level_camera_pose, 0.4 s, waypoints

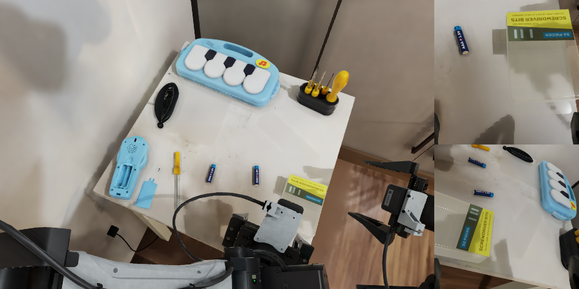R 262 581 179, -76 42 49, 26 -49 83, 98. L 91 624 117, 27 73 63, 92 0 -40, 98. Camera 709, -1 90 43, 100 2 0
R565645295424542549526451583098 L523656279527573563592500460098

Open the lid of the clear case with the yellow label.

R561647293418541541515446583098 L530657278531567567592498460098
